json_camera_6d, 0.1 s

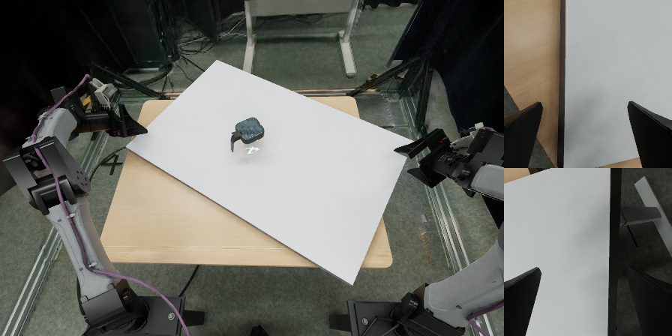R 455 -24 762, -12 -35 93, 65 68 34, 87. L -386 -134 874, 69 -24 69, 73 17 -66, 87. Camera 724, -5 -50 -86
{"right": {"position": [0.455, -0.024, 0.762], "rotation": [0.750, -0.645, -0.145, 0.650, 0.679, 0.342], "gripper": 0.087}, "left": {"position": [-0.386, -0.134, 0.874], "rotation": [-0.038, -0.956, -0.291, 0.727, 0.173, -0.665], "gripper": 0.087}}

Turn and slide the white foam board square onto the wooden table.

{"right": {"position": [0.443, -0.024, 0.772], "rotation": [0.736, -0.661, -0.143, 0.664, 0.667, 0.337], "gripper": 0.087}, "left": {"position": [-0.364, -0.126, 0.873], "rotation": [-0.063, -0.961, -0.268, 0.695, 0.150, -0.703], "gripper": 0.087}}
